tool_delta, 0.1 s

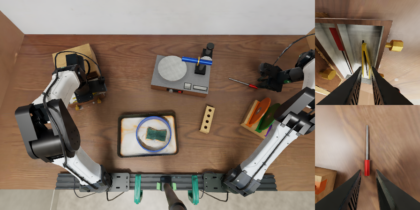R 491 740 375, -42 88 20, 39 -2 92, 32. L -340 731 308, -27 96 9, 35 18 -92, 21. Camera 786, 0 94 34, 100 0 0

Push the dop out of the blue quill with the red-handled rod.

R491495525504500501503 L500499498500501500502
